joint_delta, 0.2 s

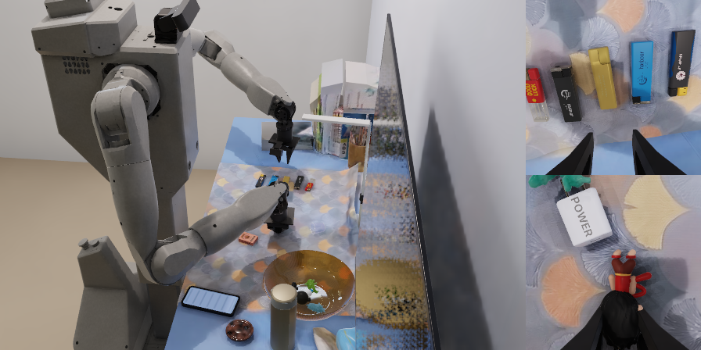R joints -14 -27 48 103 35 -46 72, 411 12 17, 0 34 -94, 100 -2 0, 24. L joints 26 71 -54 -116 -21 28 73, 408 313 101, 0 0 -100, -97 26 0, 30. Camera 497 -1544 1304, -7 82 -56, 100 9 0

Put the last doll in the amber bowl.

R493495494535524479541476 L498503501500502502497501
